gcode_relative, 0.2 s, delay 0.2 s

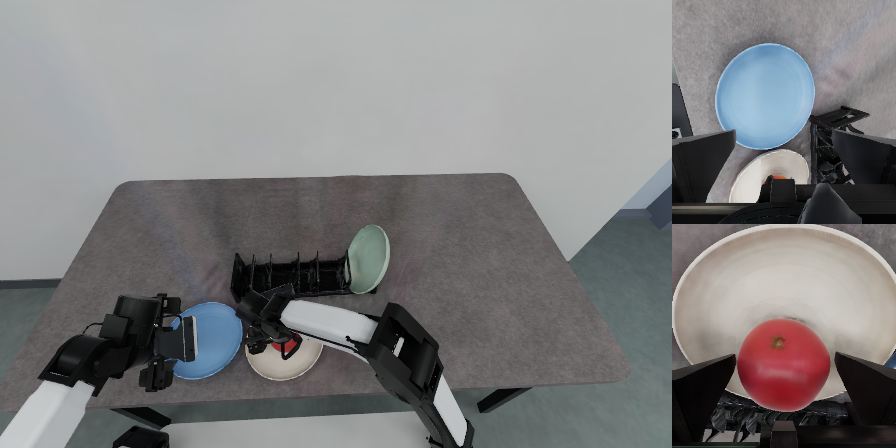R 248 57 43, 26 5 -97, -23 97 -1, 91. L 206 270 168, 48 -1 -88, 88 -4 48, 92. Camera -71 -45 834, 65 -4 -75, -4 -100 1

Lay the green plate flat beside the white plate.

T1 G91 G1 X-6.7 Y-1.9 Z19.7 A0.0 B0.4 C0.2 S92.4
T2 G91 G1 X0.0 Y0.0 Z0.0 A0.0 B0.0 C0.0 S92.3
